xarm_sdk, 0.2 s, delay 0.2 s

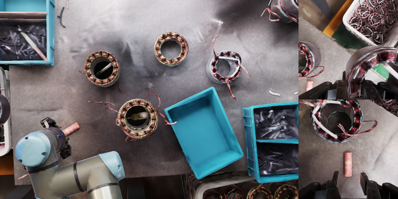R 430 -42 127, 0 0 -100, 86 51 0, 42. L 481 149 174, 0 0 -100, 77 64 0, 22. Camera 560 -254 1158, -1 -8 -100, 0 -100 8
right.set_servo_cartesian([430.2, -41.9, 127.0, -179.7, 0.1, 121.0])
right.set_gripper_position(407)
left.set_servo_cartesian([480.6, 148.8, 174.4, -179.9, 0.1, 129.8])
left.set_gripper_position(216)

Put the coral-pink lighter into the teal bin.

right.set_servo_cartesian([432.7, -43.8, 44.7, -179.7, 0.1, 122.1])
left.set_gripper_position(0)
